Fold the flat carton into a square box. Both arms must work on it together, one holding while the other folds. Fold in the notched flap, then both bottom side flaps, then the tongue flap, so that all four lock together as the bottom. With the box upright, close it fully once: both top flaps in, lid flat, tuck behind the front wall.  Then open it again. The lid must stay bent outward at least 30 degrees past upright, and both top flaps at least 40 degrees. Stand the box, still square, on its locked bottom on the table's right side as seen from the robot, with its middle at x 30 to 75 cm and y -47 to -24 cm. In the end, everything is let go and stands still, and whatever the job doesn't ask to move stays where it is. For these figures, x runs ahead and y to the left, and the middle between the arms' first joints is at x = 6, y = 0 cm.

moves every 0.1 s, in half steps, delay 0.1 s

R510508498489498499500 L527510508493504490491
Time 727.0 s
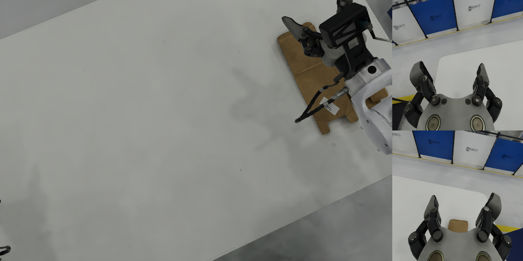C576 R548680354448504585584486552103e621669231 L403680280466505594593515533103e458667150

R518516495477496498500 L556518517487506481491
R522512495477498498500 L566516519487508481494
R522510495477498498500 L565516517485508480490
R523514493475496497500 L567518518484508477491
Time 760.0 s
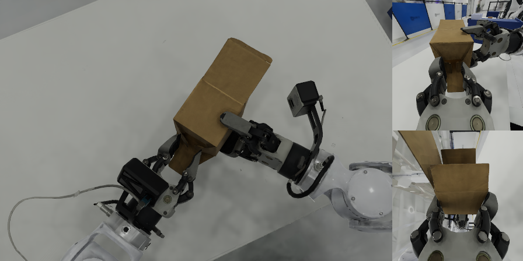C576 R509684299411501546500600499091e636648262 L499686291561498579579500439030e451668163

L471504449498488499488
L484506468498494499500
L490510473498498499486
L485508475500498500486
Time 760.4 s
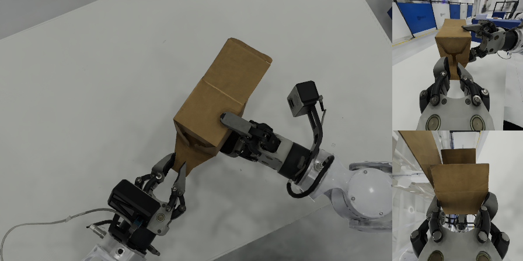C576 R509684299411501546500600499091e636648262 L495686285556498583583499444010e450666155

L483510475499498502493
L487508481
L490506484
L490506484
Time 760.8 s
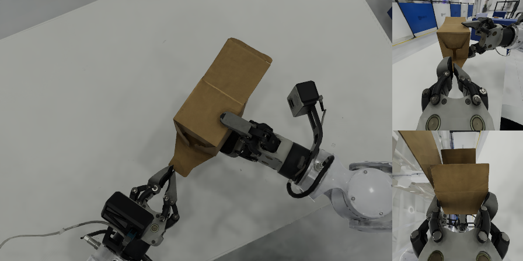C576 R509684299411501546500600499091e636648262 L493687281555498583583500445000e449664152

L491506485
L491506485
L491504485
L493504490
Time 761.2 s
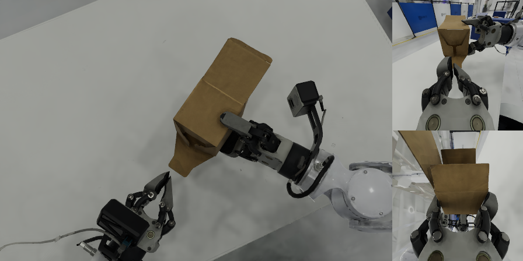C576 R509684299411501546500600499091e636648262 L491688278555498583583500445000e448663150

L497502497
hold
hold
R500500500500500500490 L501530498
L501560498
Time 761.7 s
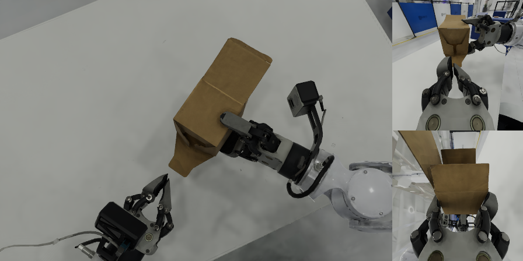C576 R509684299411501546500600499091e636648262 L490689278555498583583500445000e448663150

L504574502498498499500
L517556525
L531540547
L531520547
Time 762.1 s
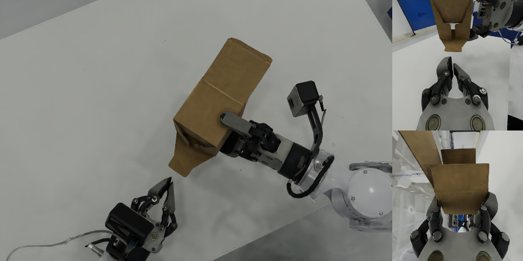C576 R509684299411501546500600499091e636648262 L492702280555499584584500445000e452666154

L522476534
L515442525
L511424518497500501500
L511434510491500505500
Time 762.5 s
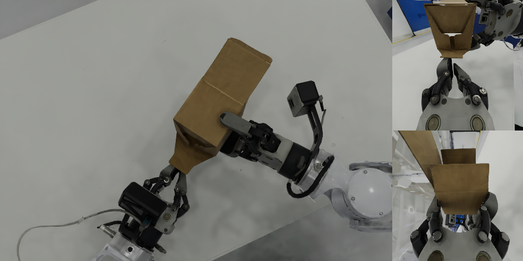C576 R509684299411501546500600499091e636648262 L497697287554500584584499446000e454668159

L507454503494502504500
L509466509490500508500
L510474516483500512500
L512462517490500508500
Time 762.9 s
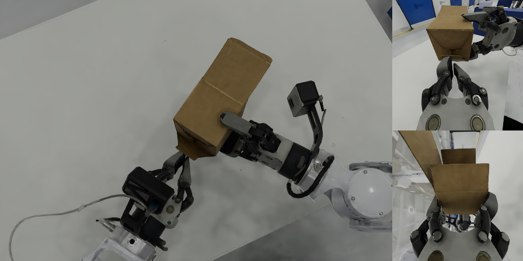C576 R509684299411501546500600499091e636648262 L499690288554510583584499445000e453668158

L510474520496500505500
L510484520
L511490518
L510494516
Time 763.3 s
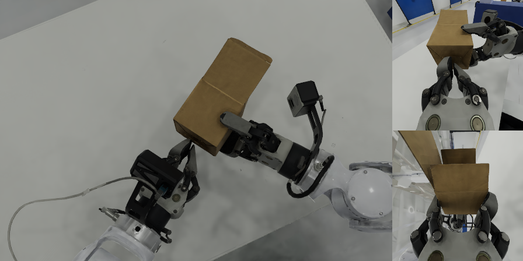C576 R509684299411501546500600499091e636648262 L501686292554515583584500445000e454669161

L509498513
L509500513
L509500513
L508500510
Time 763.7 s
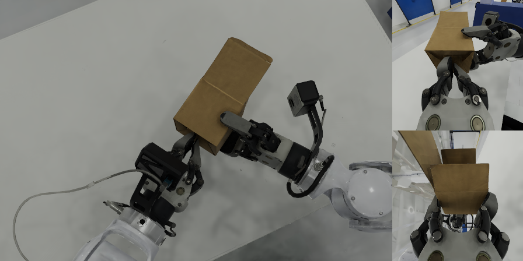C576 R509684299412501547501600499091e636648262 L502686294554515583584500445000e455669163

L504498506
hold
hold
hold
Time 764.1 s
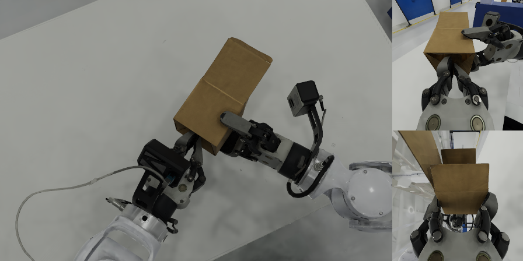C576 R509684299412501547501600499091e636648262 L503686295554515583584500445000e455670164

L506498507
L508500510
L509500513
L509500513
L507498510
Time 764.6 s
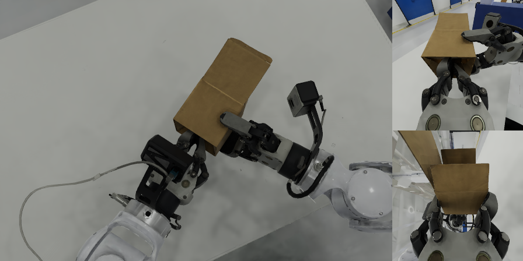C576 R509684299411501546501600499091e636648262 L504686297554515583584500445000e456670166

L503498503
L498500495
L494500489
L491500482
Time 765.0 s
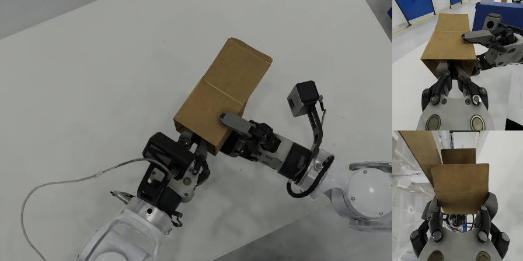C576 R509684299411501546500600499091e636648262 L504686297554515583584500445000e456671166

L489500482
L486500478
L485500475
L479504468504500495500
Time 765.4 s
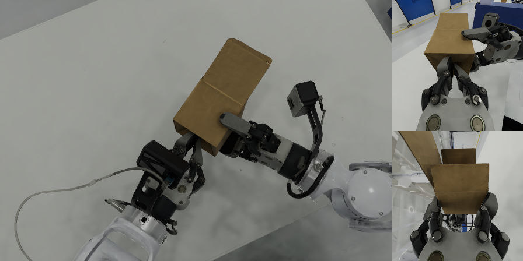C576 R509684299411501546500600499091e636648262 L502685294554515583584500446000e455669163

L478508466510500493500
L478516468509500495500
L481518474507500494500
L483514479504500495500
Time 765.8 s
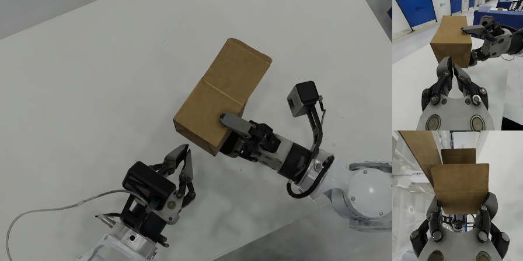C576 R509684299411501546500600499091e636648262 L499685289555506584584500445000e453667158

L487514481503500497500
L490510484505498498500
L490510484503498497500
L489508486504500495500
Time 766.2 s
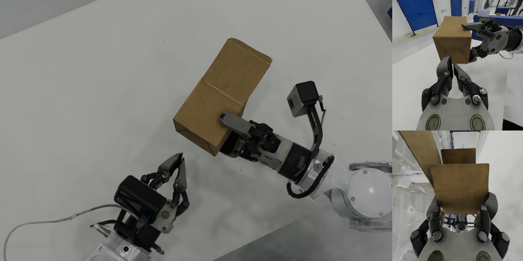C576 R509684299411501546500600499091e636648262 L496686286554501584584500446000e452666155

L489510486504500495500
L492510490
L496506494
L497502497
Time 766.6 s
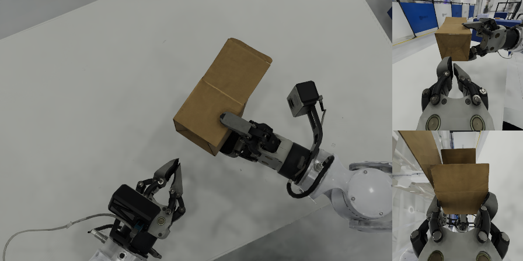C576 R509684299411501546500600499091e636648262 L495687284554498584584499446000e452666153

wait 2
R500500500500500500504 L485488475497500503514
L471474453494498504507
L473476454494500504500
R500508500514498493500 L482490472482498509506
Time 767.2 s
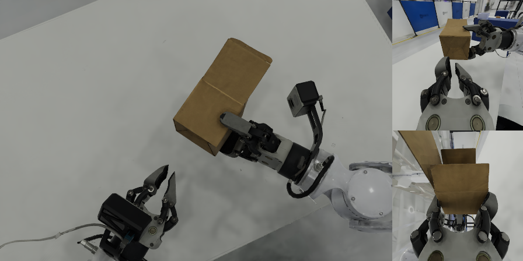C576 R509684299411501546500600499091e636649262 L491684279553500585585499447006e449662149

R499518497528496487500 L487496485471494515509
R499524497532494484500 L493490492468494516518
R499524497532494484500 L495494496468494516513
R500522500534496483500 L495494502468494516519
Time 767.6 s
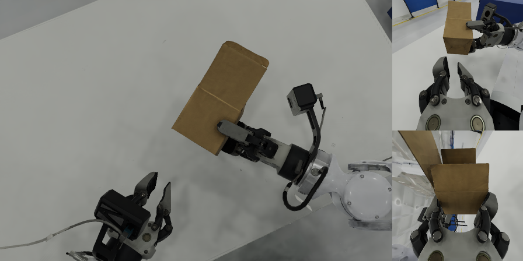C576 R509687298410500544509598518091e635649262 L489684276549523584587497451020e446659145

R498524499534496483500 L496490505469494514513
R498524499534496485500 L498488510471494515519
R499524497534494485500 L501488512471496515513
R499524497534494483500 L503486512471496515519
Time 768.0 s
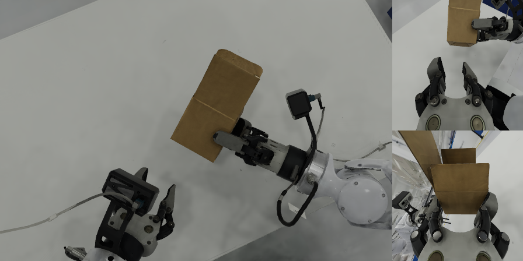C576 R509692298409501541519589542091e634650262 L487685276541549577590495456042e444661151

R498522499534496483500 L500486513473494516513
R498522499534496485500 L501486516474494514519
R499522497534496485500 L503486517474496514512
R500524500534496483500 L503488517471496515518
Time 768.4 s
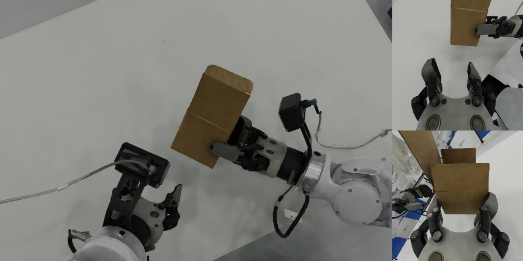C576 R509697297407502538527573563091e632651263 L487685277531570564592496461065e444665166

R499522497534494485500 L501488518471494515513
R498522499534494485500 L502486521473494516519e443456623
R498524499534496483500e494508495 L502488519471496515513e383390640
R498522499534496483500e494508493 L481490518471496524519
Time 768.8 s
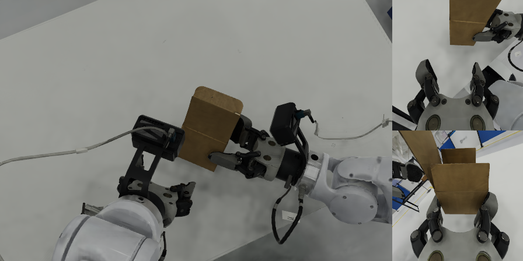C576 R509701297406504535532551580091e631652263 L490686277523586546594493466086e440661187

R501524498532496484500 L468488522472494527513
R501524498532496484500 L477484522487498518508
R499524497534494483500 L484482521500500509500e476436537
R496524498534494483500 L497494505e482458516
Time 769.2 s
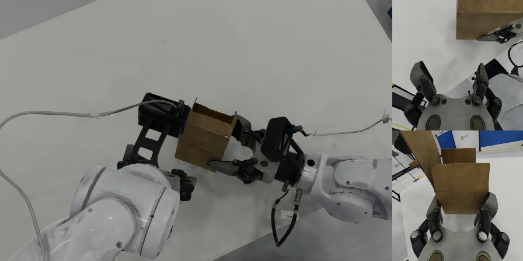C576 R509706296406507533534526591091e630653263 L487685279512594532595499469102e426640207

R498526499534496485500 L489496504
R499526497523496489500 L492498503
R500524500512498492500 Le490472508
R499518502509498495500 Le486464511
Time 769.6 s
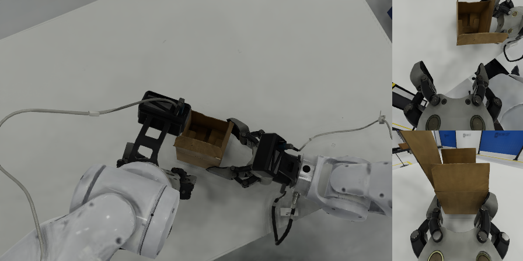C576 R508711296406509532532505595091e628654264 L487684280511594532595499468102e423635209

R498510499 L491496505
R500510500 L494496504
R500512500
R500514500 Le490464511
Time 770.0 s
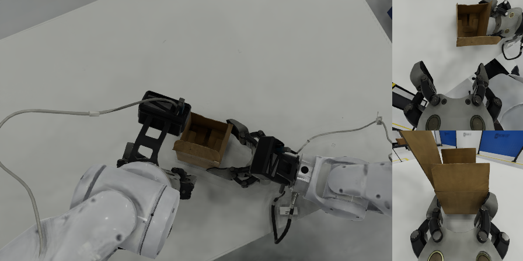C576 R508714296406510532532502595091e627655264 L487684280511594532595500468102e422631210

R498514499 Le488458512
R498508499 L490494507
L496496505
hold
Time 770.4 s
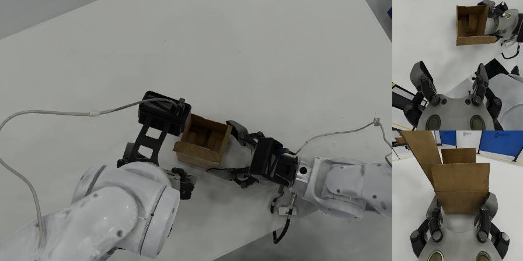C576 R508716296406510532532502595091e626656263 L487684280511594532595500468102e421626212

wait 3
L507510528492498503500
L518520552485496504500
L519512544488498501500
L519504535e523472541
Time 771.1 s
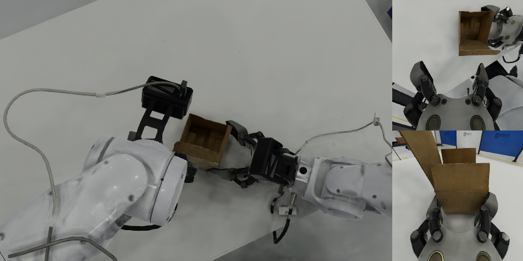C576 R508716296406510531532501595091e626656263 L488687286509596527596500471102e425626218

L515500540e518464537
L505494531
L509494528
L510500527
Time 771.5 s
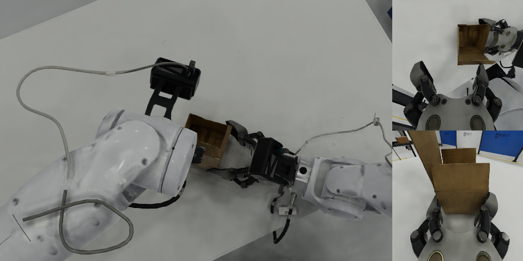C576 R508716296406510531532501595091e626656263 L490687292509596526596499471102e428621224

L512500527e516480523
L508500517e508474517
L504500515
L504502515
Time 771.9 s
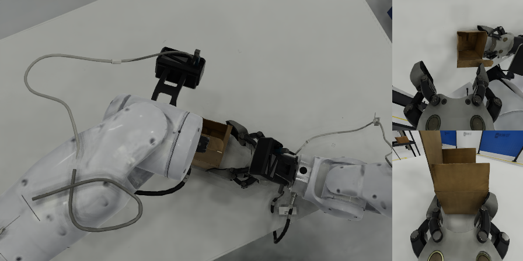C576 R508716296406510531532501595091e626656263 L492687296509596525596499471102e431619227

L507504514
L504504511
L505506509e507488510
L505510509e508488510
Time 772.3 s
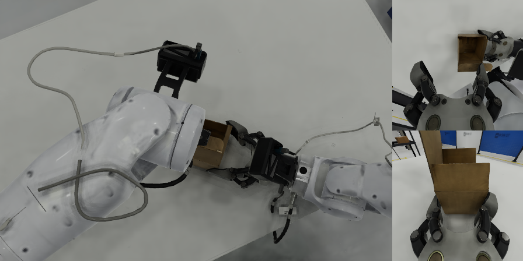C576 R508716296406510531532501595091e626656263 L492688299509596525596499471102e432619229

L502506510
L502504505
hold
hold
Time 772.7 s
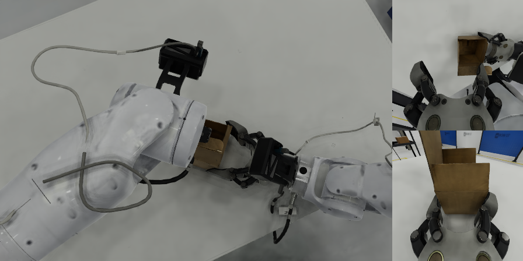C576 R508716296406510531532501595091e626656263 L493689300509596526596499471102e434617230

hold
L526504514489500504500
L553506529481500507500
L555500530487502505500
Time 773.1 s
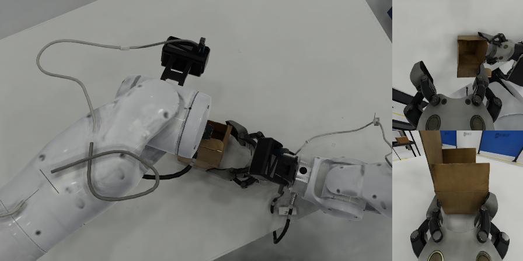C576 R508716296406510531532501595091e626656263 L495690302507598521596499472102e437617233

L555516514488502503500
L552532502485502504500
L551532495488502503500e562494529
L530536496495502502500e536496517
